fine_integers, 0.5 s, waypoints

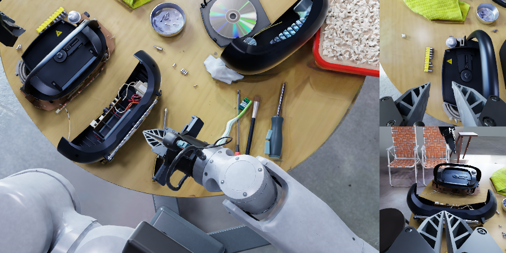R 212 178 196, 0 87 -50, 100 0 0, 0. L 255 554 163, 40 -8 -91, -12 -99 3, 31. Camera 105 10 1080, 18 12 -98, 54 -84 0
21207,17813,19590,-15827,-15791,-9157,0,25511,55375,16325,30150,-1654,6434,3139

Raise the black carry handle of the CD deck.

done
